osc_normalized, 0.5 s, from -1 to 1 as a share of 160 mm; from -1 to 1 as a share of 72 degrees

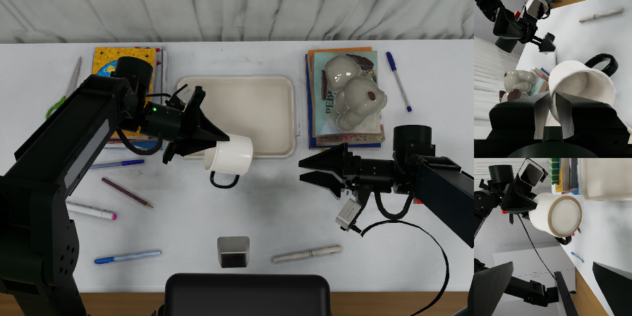R 323 -100 138, 8 98 -16, -6 -15 -99, 83. L 375 49 147, -10 -90 -43, -45 43 -78, 7. Camera 156 9 843, 26 2 -97, 2 -100 -1

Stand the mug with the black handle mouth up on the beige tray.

[-0.085, -0.446, 0.007, -0.333, 0.150, -0.376, -1.00, 0.223, 0.066, -0.099, 0.347, -0.351, -0.234, 1.00]
